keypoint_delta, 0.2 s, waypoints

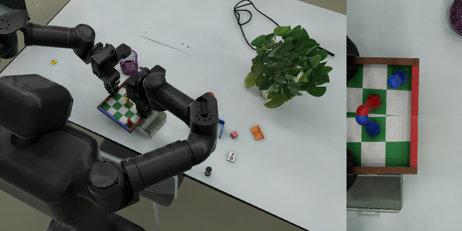R -114 1144 688, 0 100 0, 79 0 -62, 9. L -255 1144 799, -1 100 0, 78 1 -62, 9. Camera 1236, 0 86 51, 100 0 0

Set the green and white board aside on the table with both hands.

R498495502506500494492500505 L498495501493500505508501494
